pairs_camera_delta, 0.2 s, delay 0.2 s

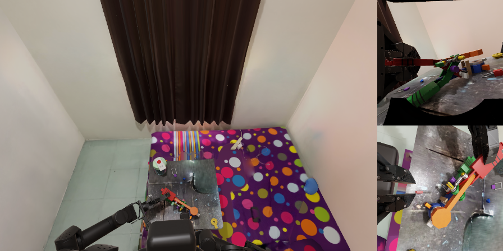R -18 609 1159, -11 19 98, 98 -11 14, 24. L -133 448 1237, 83 -28 48, -32 46 83, 16. Camera 1335, 2 -65 -76

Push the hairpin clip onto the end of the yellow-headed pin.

R: position x=+2 y=-1 z=+2 rotation rx=-0.1 ry=+0.4 rz=+0.1 grip=+1 | L: position x=+0 y=+0 z=+0 rotation rx=-0.1 ry=+0.0 rz=+0.1 grip=-16
